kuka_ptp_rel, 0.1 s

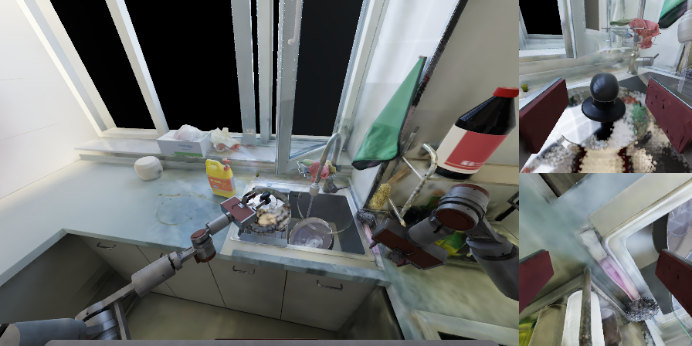R joints 136 -43 -111 -116 61 121 -99, 385 -435 313, 25 -2 -97, 65 75 16, 84. L joints -107 -83 142 -84 49 3 -67, 637 26 350, 69 -73 -4, -73 -69 1, 62. Torso joints 112. Base. Camera 55 0 912, 82 2 -58, 1 -100 -3

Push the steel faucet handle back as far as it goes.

L: PTP_REL {A1 -0.53, A2 1.68, A3 1.49, A4 -1.49, A5 -0.81, A6 0.99, A7 -0.97}
L: GRIP(62.3)
